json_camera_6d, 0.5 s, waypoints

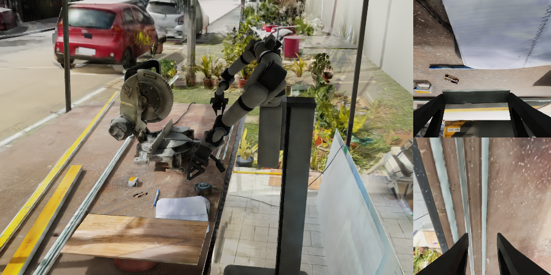R 75 -138 2491, 1 88 47, -99 -5 13, 29. L -66 144 1679, -50 81 29, 0 34 -94, 65. Camera 853, 0 -94 -34
{"right": {"position": [0.075, -0.138, 2.491], "rotation": [-0.144, 0.467, -0.873, -0.989, -0.055, 0.134], "gripper": 0.029}, "left": {"position": [-0.066, 0.144, 1.679], "rotation": [0.864, 0.473, 0.174, 0.003, 0.339, -0.941], "gripper": 0.065}}

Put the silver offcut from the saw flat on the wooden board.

{"right": {"position": [0.075, -0.138, 2.491], "rotation": [-0.143, 0.467, -0.873, -0.990, -0.055, 0.133], "gripper": 0.030}, "left": {"position": [-0.066, 0.215, 1.487], "rotation": [0.860, 0.437, 0.265, 0.119, 0.334, -0.935], "gripper": 0.025}}
